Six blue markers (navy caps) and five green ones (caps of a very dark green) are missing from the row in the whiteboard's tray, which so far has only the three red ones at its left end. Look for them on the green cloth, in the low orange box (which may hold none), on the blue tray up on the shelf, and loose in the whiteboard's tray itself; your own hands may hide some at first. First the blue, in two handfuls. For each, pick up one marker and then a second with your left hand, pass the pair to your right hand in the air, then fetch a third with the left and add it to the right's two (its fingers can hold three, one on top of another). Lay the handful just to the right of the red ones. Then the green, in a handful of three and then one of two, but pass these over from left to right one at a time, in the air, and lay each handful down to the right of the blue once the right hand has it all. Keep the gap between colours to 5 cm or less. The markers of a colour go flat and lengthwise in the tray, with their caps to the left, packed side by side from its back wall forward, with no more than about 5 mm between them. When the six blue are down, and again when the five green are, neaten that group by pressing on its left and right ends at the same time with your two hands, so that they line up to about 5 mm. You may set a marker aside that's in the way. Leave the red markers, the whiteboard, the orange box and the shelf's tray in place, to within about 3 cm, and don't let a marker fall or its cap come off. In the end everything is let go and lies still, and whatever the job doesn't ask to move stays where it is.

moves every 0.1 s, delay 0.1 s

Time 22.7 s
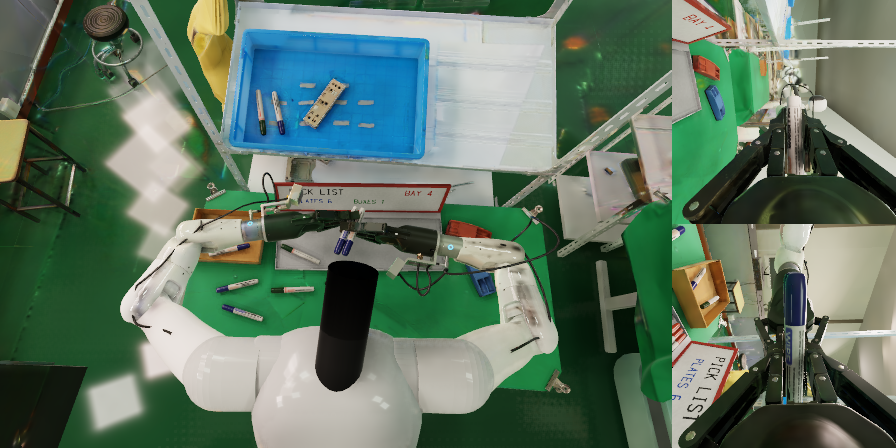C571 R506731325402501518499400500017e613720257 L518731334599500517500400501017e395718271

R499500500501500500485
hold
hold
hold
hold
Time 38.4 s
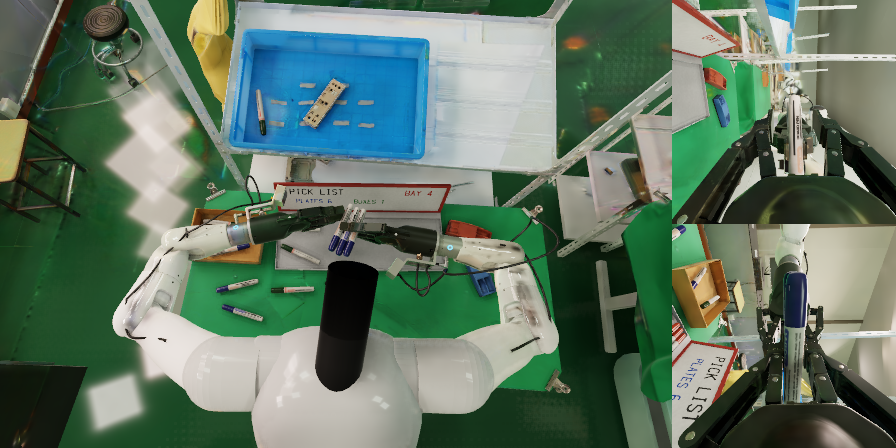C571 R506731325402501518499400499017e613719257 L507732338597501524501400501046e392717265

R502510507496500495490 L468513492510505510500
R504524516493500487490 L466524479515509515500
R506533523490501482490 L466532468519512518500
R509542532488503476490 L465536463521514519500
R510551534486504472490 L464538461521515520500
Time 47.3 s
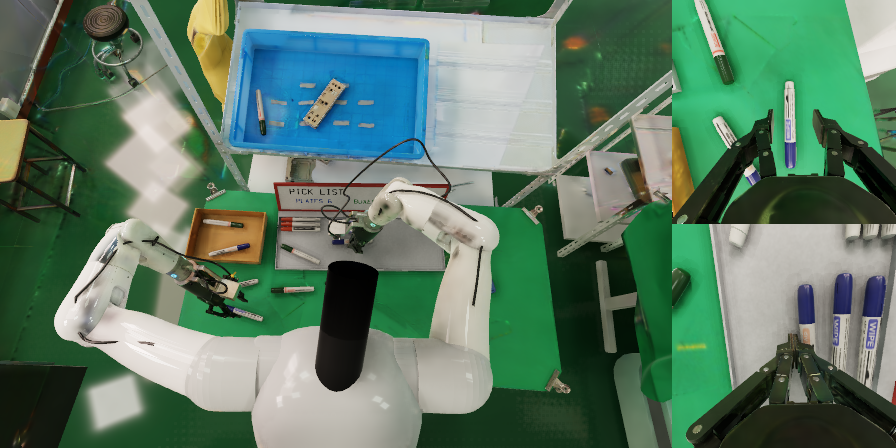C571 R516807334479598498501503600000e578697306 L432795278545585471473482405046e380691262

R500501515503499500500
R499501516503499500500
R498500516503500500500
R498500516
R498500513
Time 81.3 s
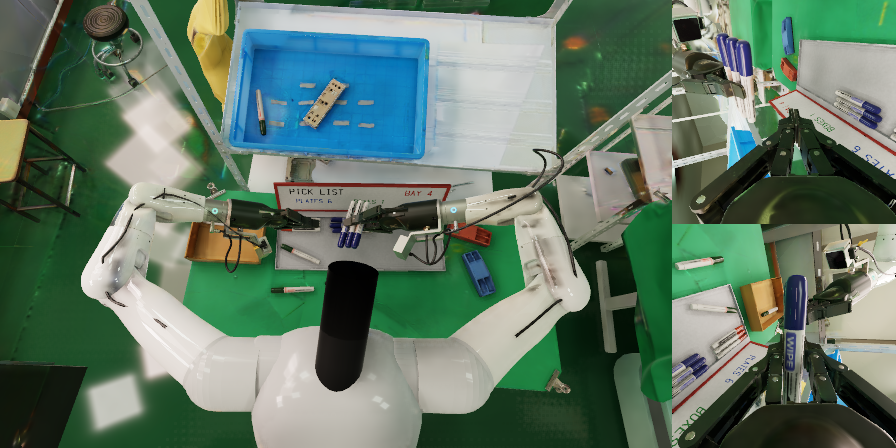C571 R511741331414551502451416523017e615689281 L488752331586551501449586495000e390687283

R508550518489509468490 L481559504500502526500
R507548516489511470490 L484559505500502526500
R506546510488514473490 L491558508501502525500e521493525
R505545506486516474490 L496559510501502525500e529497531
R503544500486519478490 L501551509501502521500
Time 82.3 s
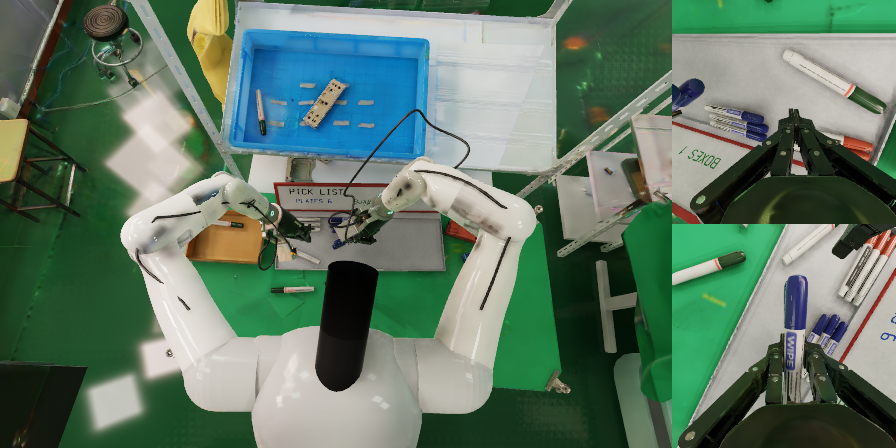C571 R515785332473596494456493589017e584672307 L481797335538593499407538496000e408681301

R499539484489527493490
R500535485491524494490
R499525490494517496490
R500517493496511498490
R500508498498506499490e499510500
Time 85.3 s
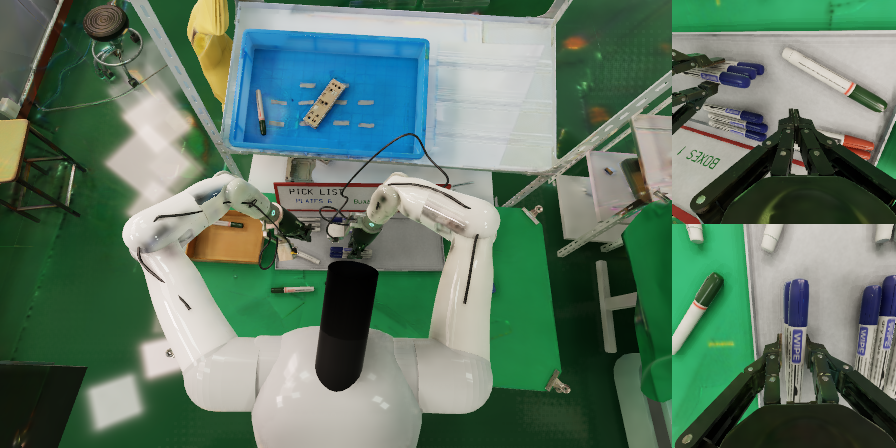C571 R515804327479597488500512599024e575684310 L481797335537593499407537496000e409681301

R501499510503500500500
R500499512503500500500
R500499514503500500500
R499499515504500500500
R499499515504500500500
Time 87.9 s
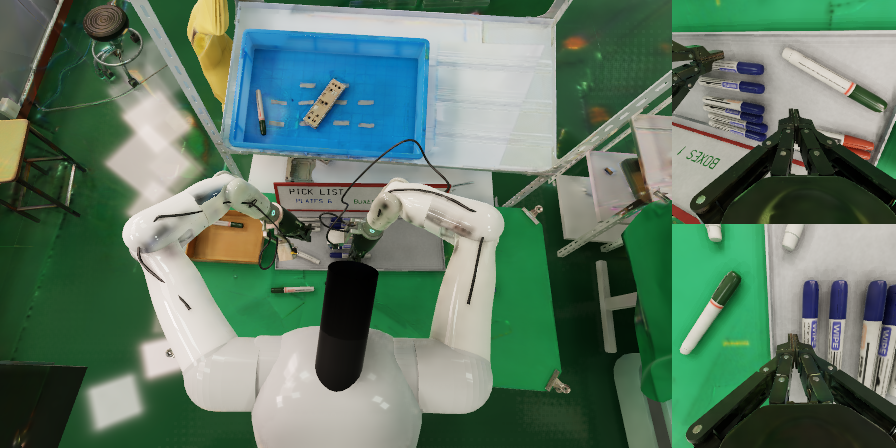C571 R515806321479597486500514599000e577687309 L481797335537593499407537496000e409681301

R499505511
R499502514502500500500
R498501514502500500500
R498500515503500500500
R498500515
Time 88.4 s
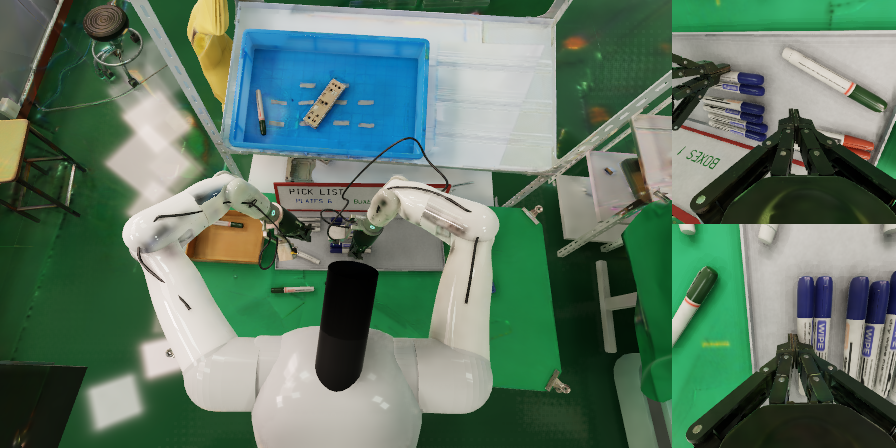C571 R516808328480597489500511599000e575688309 L481797335537593499407537496000e409681301

R498500512e498505500
R498499508501500501500e498505499
R498500503
R499500503
R499500502
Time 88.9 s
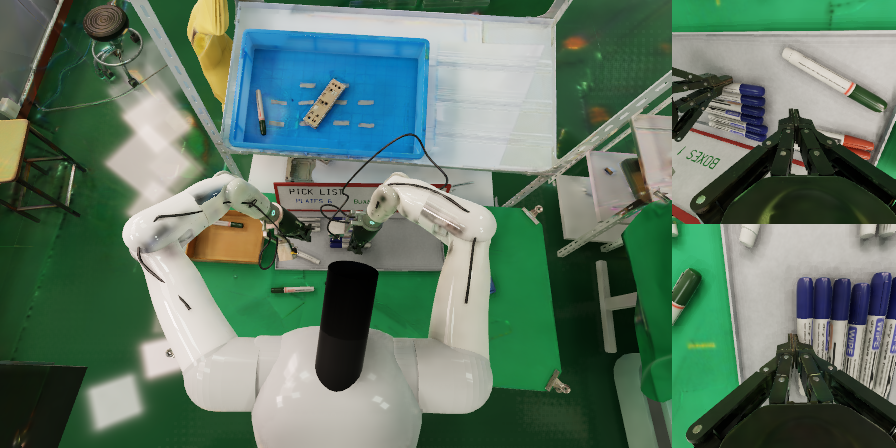C571 R515808331479597491500509600000e574689309 L481797335537593499407537496000e409681301

R499500500
R498500499
R498500498
R500494495
R501488493
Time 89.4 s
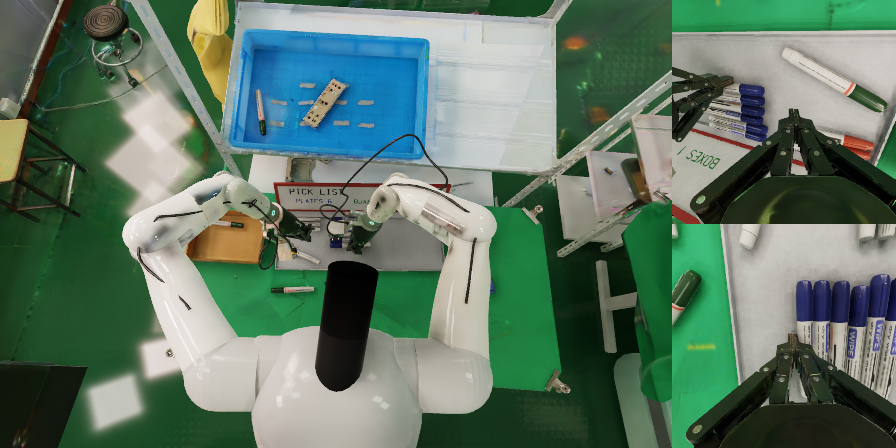C571 R515807330479597491500509600000e575689309 L481797335537593499407537496000e409681301

R501484495
R501482496
R500488498
R500496499
hold
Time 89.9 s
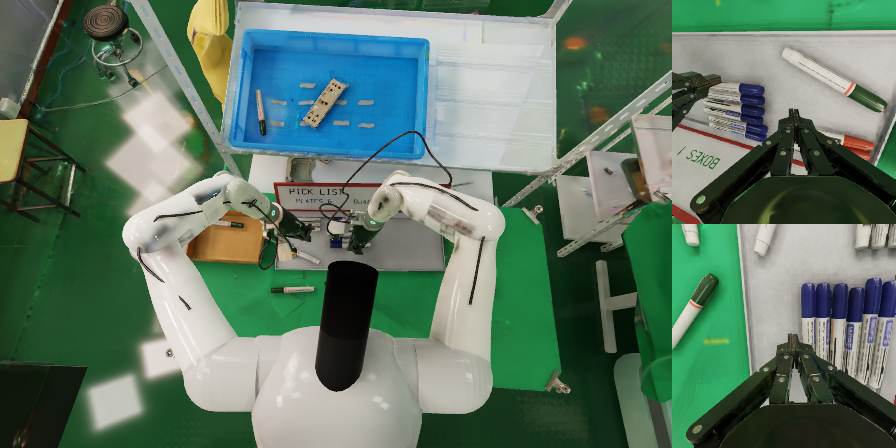C571 R515801329479597492500509600000e577685309 L481797335537593499407537496000e409681302

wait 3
R502500499501496500500 L507503500500500499500
R504499501502492500500 L514506500500501497500
R509498504504483501500 L524510499500502495500
R513497506506477502500 L530513499501501494500
R516496507507473502500 L529512499501501495500
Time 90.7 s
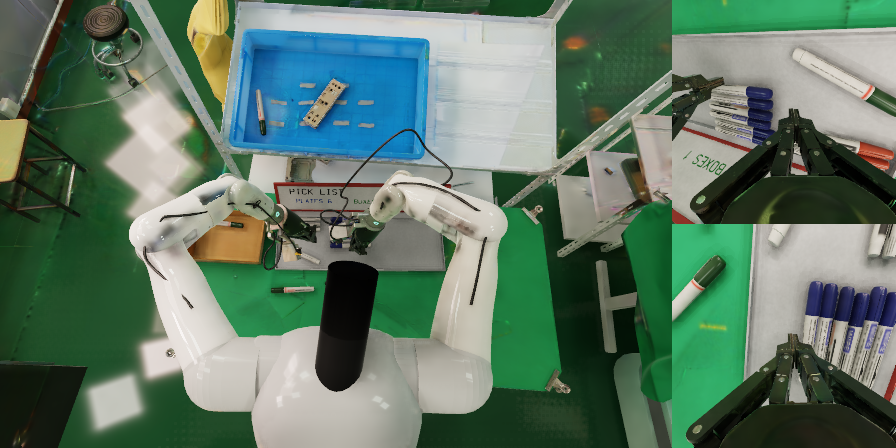C571 R517801330479597492481504598000e579685309 L487800335541591499409541498000e411684302

R517496506508468502500 L523510498500502496500
R519497506509467502500 L514504500
R520499506509468502500 L506501500
R520501507509468501500 L502500501
R520502506509467501500
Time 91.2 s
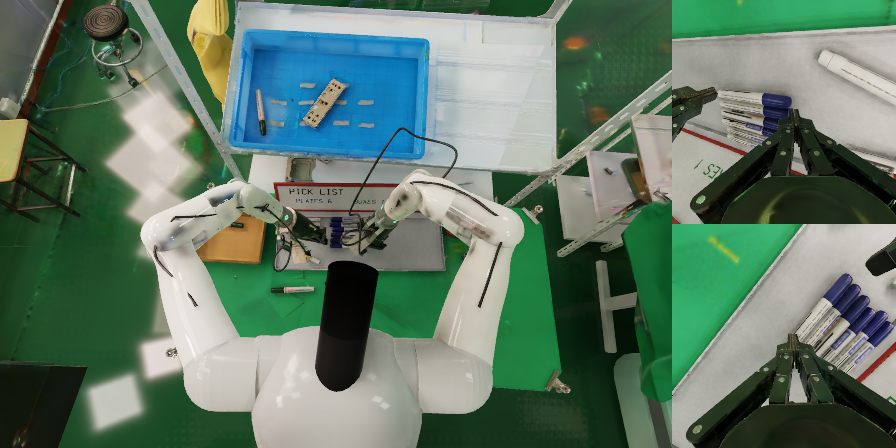C571 R527799332480598495425488565000e587685305 L495803335545589498411545500000e413689303

R520503506509467501500
R521504507510468501500
R518504507509471501500e516508489
R516504506508475501500e513508490
R512503504505483501500
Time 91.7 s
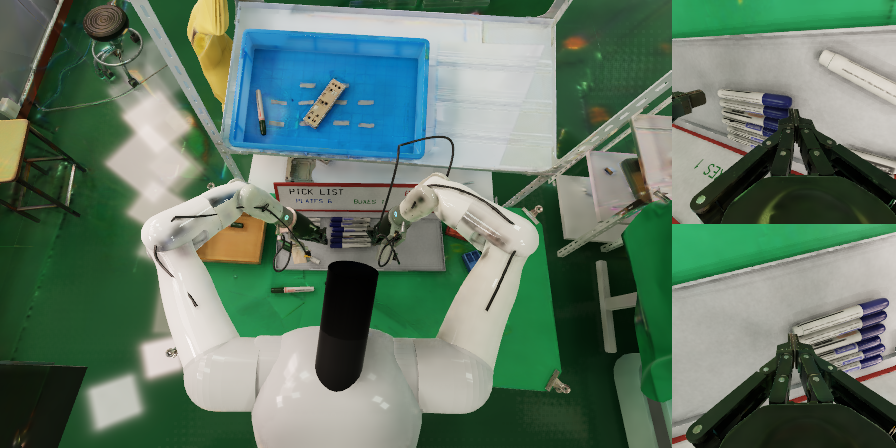C571 R536801335480598499403480515000e594686302 L495803335545589498411545500000e413689303

R509502503503489500500
R503500502502495500500
hold
hold
hold
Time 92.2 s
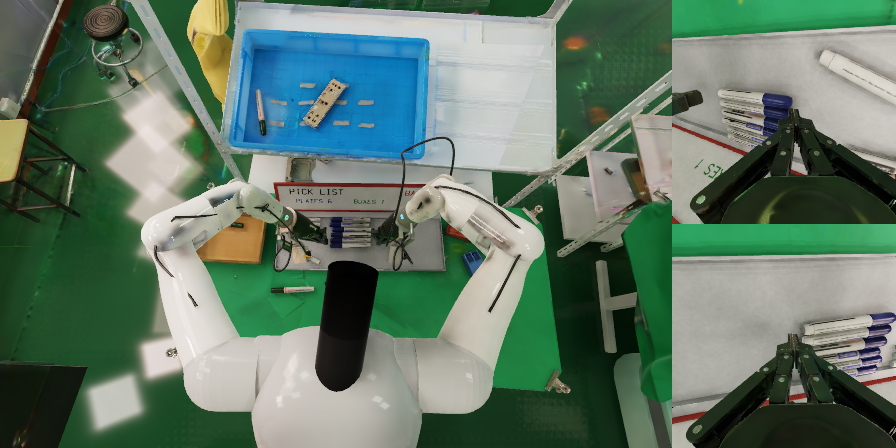C571 R539801336480598500402480500000e596687300 L495803335545589498411545500000e413689303

hold
R500503502 L500503500
R499506502 L501506501
R499505501 L500505501
R498505501 L500505501
R499507502 L500506502
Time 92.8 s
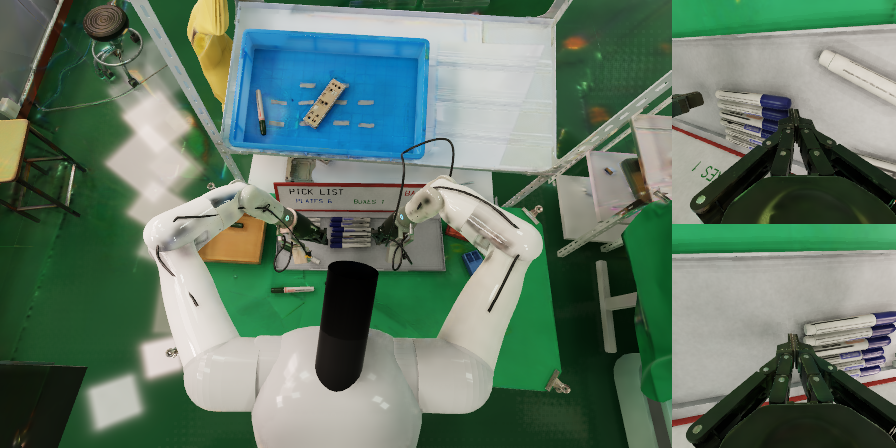C571 R539803336480598501402480501000e596688300 L495805335545589498411545500000e414690304

R499506501 L500505501
R498506500 L500504501
R498507501 L500506501
R499506500 L500505501
R499506501 L500505501
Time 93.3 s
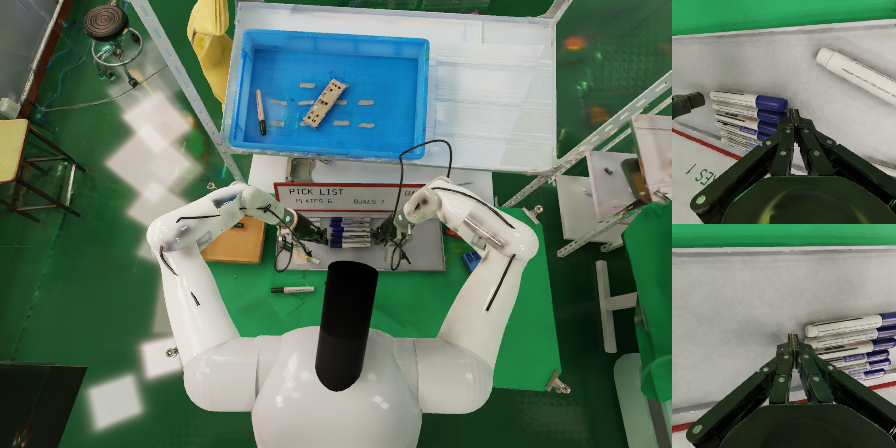C571 R538806337480598501402480501000e595690300 L495808336545589498411545500000e415692304

R499507501 L500506502
R499505500 L500505501
R498502500 L502502500
R496501500 L503500500
R496501500 L503501500
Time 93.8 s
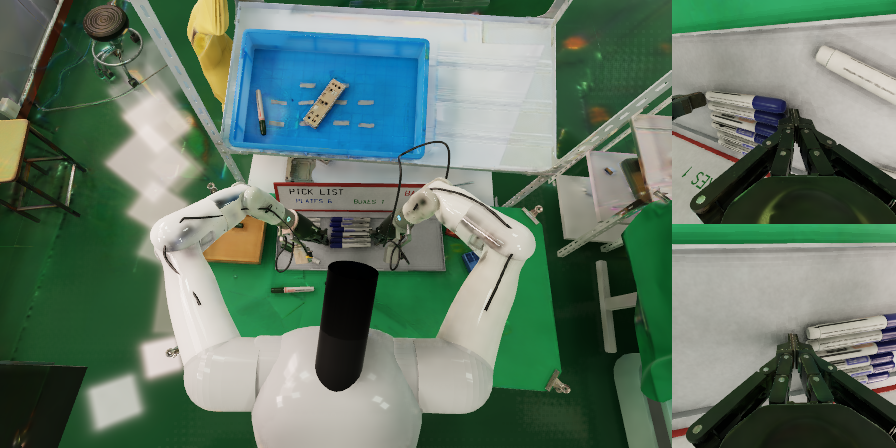C571 R537808337480598501402480500000e594691301 L496809336546589498411546500000e416693304

R496501500 L502501500
R495501500 L502501500
R495501500 L502501500
R496501499 L502501500
R496500499 L502500500
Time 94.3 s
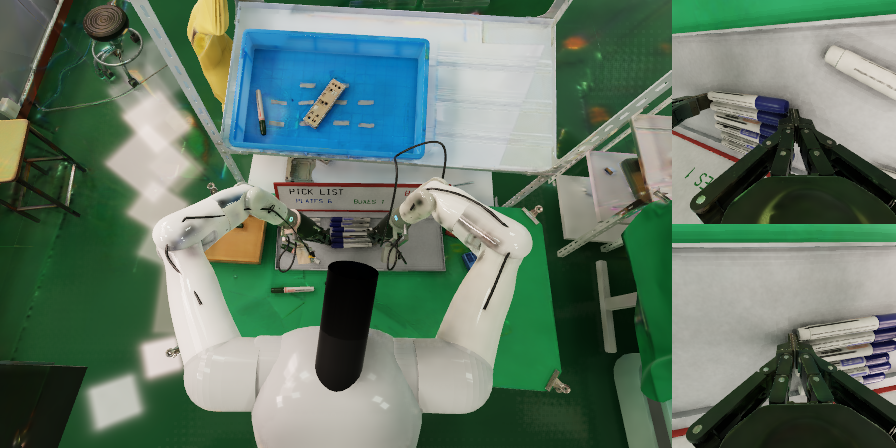C571 R536808337480598501402480500000e592691301 L498810336546589498411546500000e417693304

R494500500 L503500500
R493500500 L503500500
R500500500 L500500500
L500500500
hold
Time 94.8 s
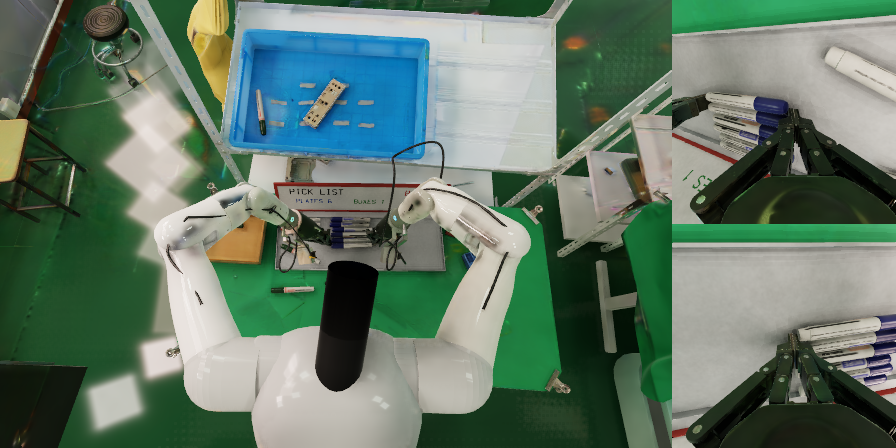C571 R536809337480598500402480500000e592691302 L498810336545589498411545500000e417693305

R498500500
R498500500
R500499500 L496500500
R502499500 L493500500
R504499502 L491500504
R505499505 L491500507
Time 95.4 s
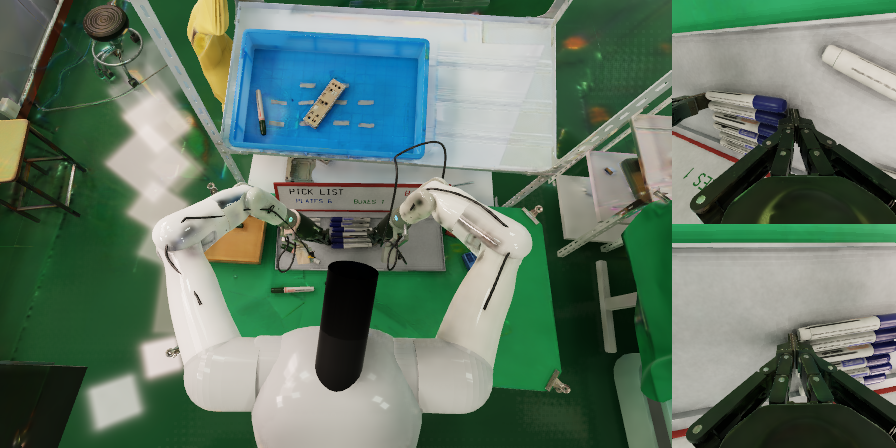C571 R536808337480598501402480500000e592691302 L497810336546589498411546500000e417694304

R504499516 L494500518
R502499526 L498500526
R497499522 L504500519
R496500511 L507500508
R496500503 L508501501
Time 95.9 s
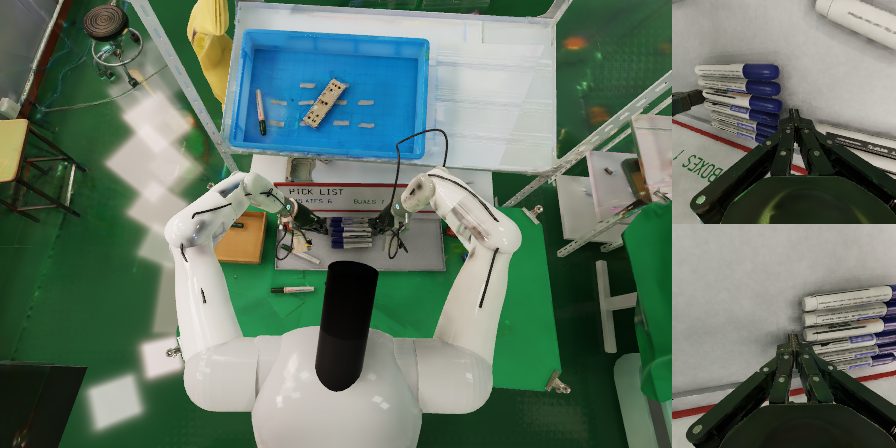C571 R537808346480598501402480500000e587692304 L495810346545589499411545500000e422695307

R495500501 L509500500
R496500499 L506500499
R498500499 L503501500
R500500499 L499500500
R501500499 L495500499
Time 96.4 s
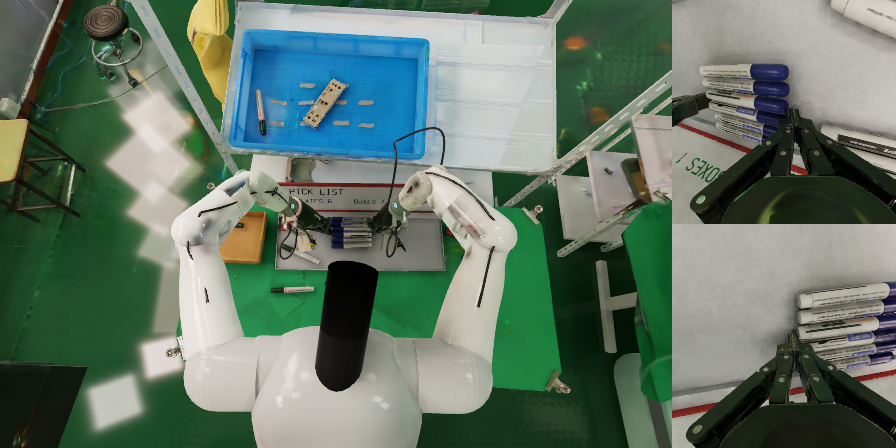C571 R536808347480598501402480501000e585692305 L498810346545589498411545500000e425696308

R504500501 L492500501
R506500503 L489500504
R505500514 L492500515
R502500523 L496501524
R497499521 L505500520
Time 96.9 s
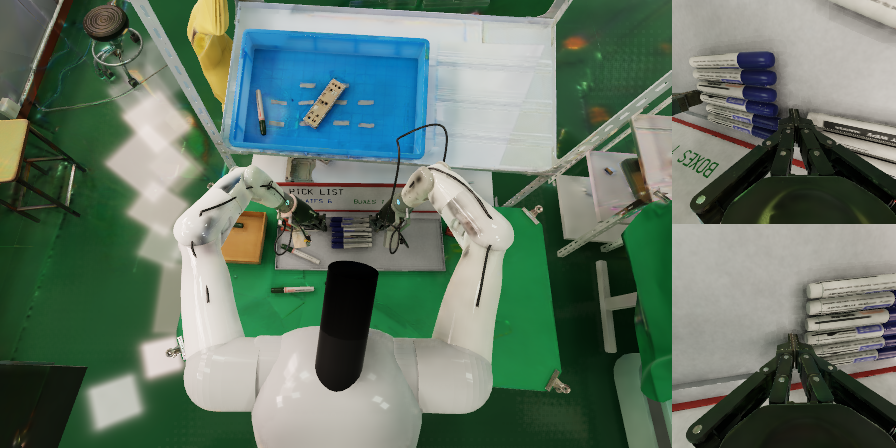C571 R538808351480598501402480500000e583692306 L494810351545589499411545500000e428696308

R495499513 L509500510
R495500506 L510500502
R494500501 L511500499
R495500499 L508500498
R497500499 L504500499
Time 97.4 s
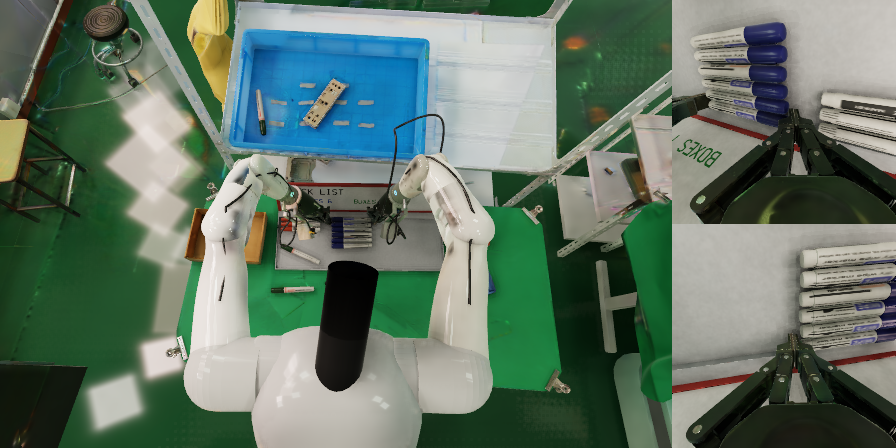C571 R536808356480598501402480500000e574692309 L498810355546589498411546500000e440698311

R499500499 L500500500
R501500499 L498499500
R505500499 L496499499
R509500499 L494500499
R508494498 L494493499
